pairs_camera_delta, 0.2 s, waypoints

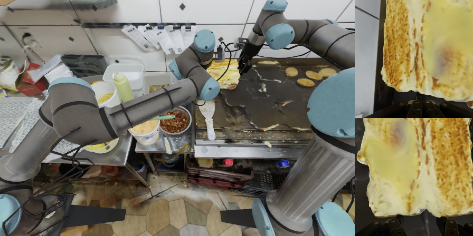R 342 -262 795, -5 49 87, 11 -86 49, 55. L 149 -271 808, 17 0 99, 0 100 0, 0. Camera 594, 0 -55 -83

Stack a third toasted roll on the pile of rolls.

R: position x=+52 y=+3 z=-22 rotation rx=+0.1 ry=+0.0 rz=+0.0 grip=-25 | L: position x=-14 y=-2 z=-15 rotation rx=+0.0 ry=+0.2 rz=+0.0
